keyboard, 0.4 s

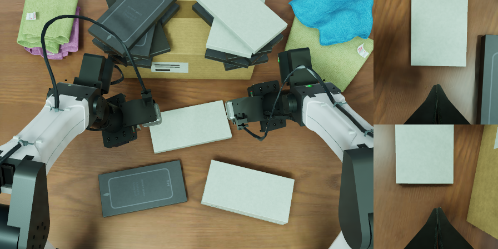R 135 841 348, -47 84 27, -19 -39 90, 0. L -117 840 300, 40 91 11, 21 2 -98, 0. Camera 904, 0 94 35, 100 0 0

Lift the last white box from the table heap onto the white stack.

R> f1
